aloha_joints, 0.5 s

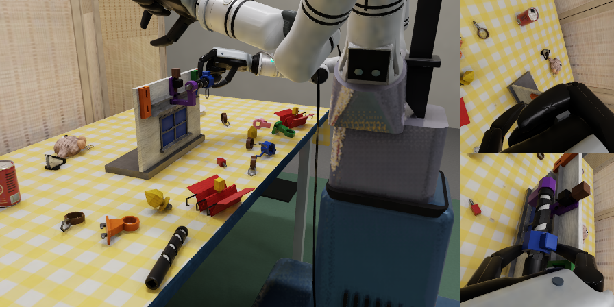R joints -7 -126 63 -92 9 -19 -144, 424 -87 192, 29 73 -62, 81 16 57, 34, tips -7 72 134, -6 128 141, -14 89 85, -32 88 81, -51 93 79. L joints 1 -63 -26 -131 95 71 63, 364 265 338, 66 -14 -73, 66 -36 66, 30, tips 13 69 134, 15 122 140, 20 86 84, 37 87 77, 55 94 73. Camera -49 878 391, 36 -86 -35, -92 -39 0
[0.026, -1.097, -0.447, -2.282, 1.661, 1.245, 1.108, 0.29, 0.013, 0.069, 0.134, 0.015, 0.122, 0.140, 0.020, 0.086, 0.084, 0.037, 0.087, 0.077, 0.055, 0.094, 0.073, -0.130, -2.191, 1.098, -1.614, 0.148, -0.330, -2.518, 0.33, -0.007, 0.072, 0.134, -0.006, 0.128, 0.141, -0.014, 0.089, 0.085, -0.032, 0.088, 0.081, -0.051, 0.093, 0.079]

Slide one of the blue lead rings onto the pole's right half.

[0.026, -1.097, -0.447, -2.282, 1.661, 1.245, 1.108, 0.32, 0.013, 0.070, 0.134, 0.015, 0.122, 0.140, 0.020, 0.086, 0.084, 0.037, 0.087, 0.077, 0.056, 0.094, 0.073, -0.122, -2.182, 1.098, -1.611, 0.151, -0.333, -2.514, 0.36, -0.007, 0.072, 0.134, -0.006, 0.128, 0.141, -0.014, 0.089, 0.085, -0.032, 0.088, 0.081, -0.051, 0.093, 0.079]
